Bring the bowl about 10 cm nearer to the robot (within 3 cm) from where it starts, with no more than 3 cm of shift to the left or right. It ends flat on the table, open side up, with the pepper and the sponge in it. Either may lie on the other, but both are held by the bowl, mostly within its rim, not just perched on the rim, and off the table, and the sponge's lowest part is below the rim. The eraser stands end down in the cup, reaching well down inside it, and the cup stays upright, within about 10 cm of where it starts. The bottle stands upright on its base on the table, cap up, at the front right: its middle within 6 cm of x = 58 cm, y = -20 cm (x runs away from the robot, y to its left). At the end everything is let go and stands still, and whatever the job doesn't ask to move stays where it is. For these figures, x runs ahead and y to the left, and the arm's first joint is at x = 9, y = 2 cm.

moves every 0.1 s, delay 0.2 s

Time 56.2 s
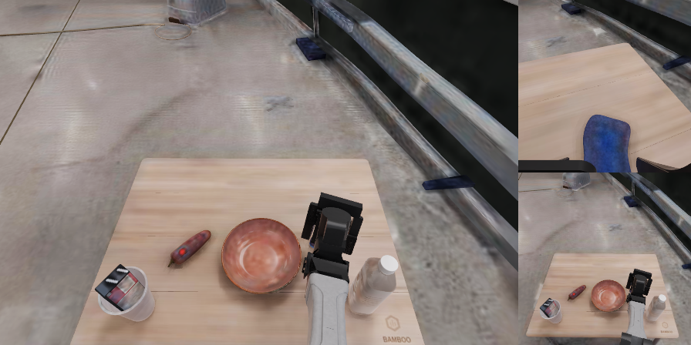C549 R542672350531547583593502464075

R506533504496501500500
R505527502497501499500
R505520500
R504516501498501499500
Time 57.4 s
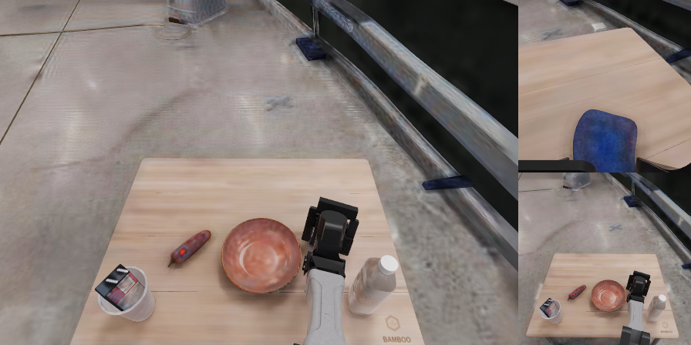C549 R543684353531550581593501464075

R502532495495500500500
R502533495495500500500
R501536494494500501500
R501539493493500501500
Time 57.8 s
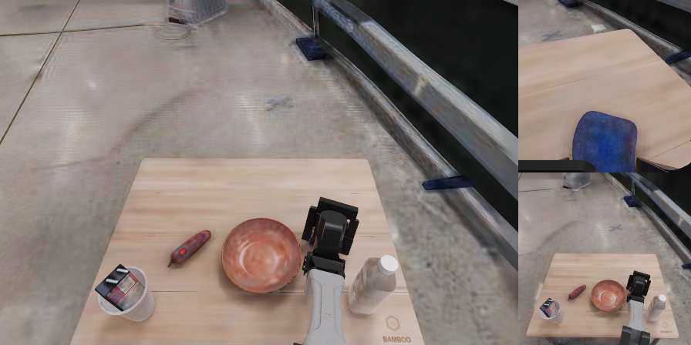C549 R543684354531549581593501463075

R501539492493500501500
R500539492493500501500
R500539491492500501500
R500539491492500501500
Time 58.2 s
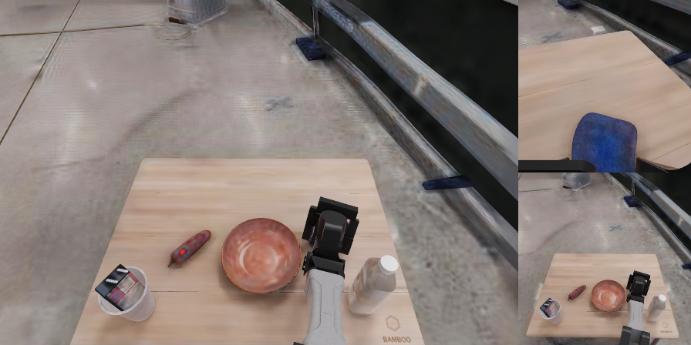C549 R543684354532549581593501463075

R500539491492500501500
R500539491492500501500
R500539491492500501500
R500539491492500501500
R500539491492500501500
R500539491492500501460
R500539491492500501460
R497538491492499502460
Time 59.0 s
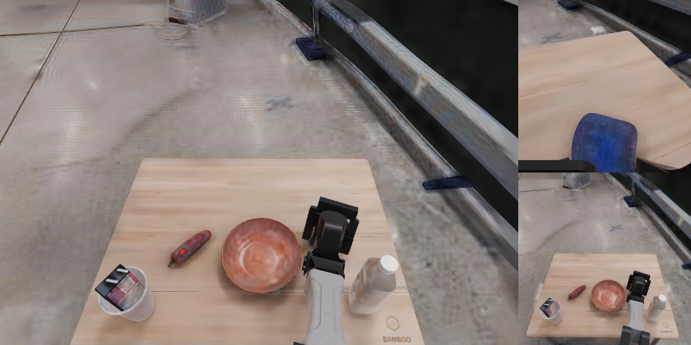C549 R544684354533548581592500462061

R496538491492499502460
R496538491492499502460
R496538491492499502460
R497528491493499502490
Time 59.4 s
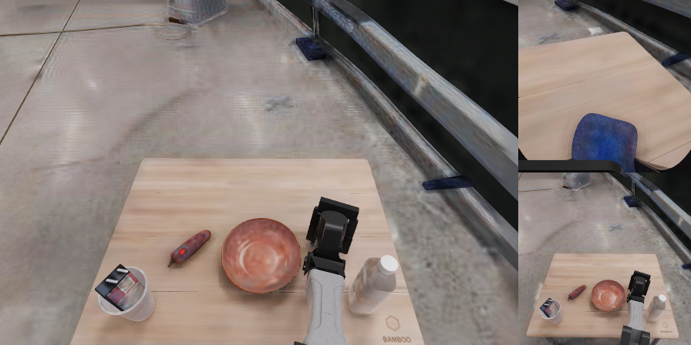C549 R545684354533548581592500462059

R498518491494499502490
R500497491495499501490
R502476491497499501490
R504453491499499500490
R506430491501499500490
R498411486503500500490
R496415492505499499490
